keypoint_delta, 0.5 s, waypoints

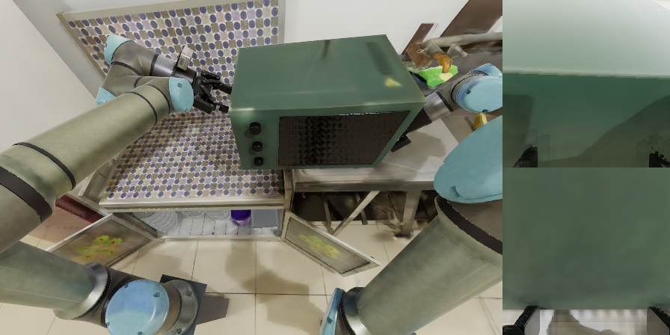R 372 577 482, -67 74 3, 5 0 100, 88. L -100 383 513, 85 53 -4, -5 -1 -100, 88. Camera 752, -8 82 56, 100 9 0

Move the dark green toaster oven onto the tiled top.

R473499501500499499500499499 L485500501500500500500500500
